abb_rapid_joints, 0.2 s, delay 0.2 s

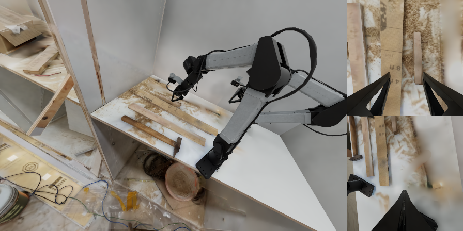R joints 5 46 49 -73 -19 -12, 154 -112 168, 30 36 -89, 38 -89 -23, 0. L joints -14 103 73 -45 -13 -42, 381 126 81, 30 16 -94, 49 -87 1, 68. Camera 56 554 420, 41 -62 -67, -61 -73 30
T_ROB_R: MoveAbsJ [4.7,46.1,48.9,-72.6,-19.3,-12.4], vmax, fine, tool0;
T_ROB_R: g_MoveTo 0.0;
T_ROB_L: MoveAbsJ [-13.6,103.0,73.0,-45.0,-13.2,-41.5], vmax, fine, tool0;
T_ROB_L: g_MoveTo 67.7;

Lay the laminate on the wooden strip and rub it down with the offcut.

T_ROB_L: MoveAbsJ [-14.8,117.1,90.6,-58.2,-5.9,-45.5], vmax, fine, tool0;
T_ROB_L: g_MoveTo 58.3;
